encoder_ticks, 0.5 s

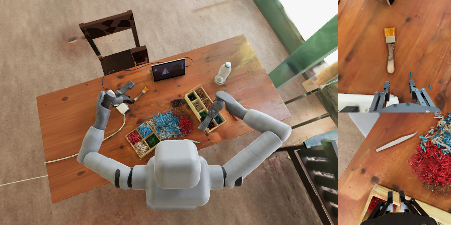R joints 104 52 -127 -99 18 -20 66, 312 -204 89, -30 20 -93, 56 83 0, 12. L joints -34 54 29 -93 -20 63 -50, 502 285 112, 39 -33 -86, -65 -76 0, 37. Camera 17 36 1271, 31 -1 -95, -1 -100 0
3229,2639,602,917,2247,1818,2801,12,1656,2665,2375,992,1824,2769,1483,37

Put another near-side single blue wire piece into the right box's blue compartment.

3199,2523,621,836,2194,1849,2766,12,1656,2665,2375,992,1824,2769,1483,37
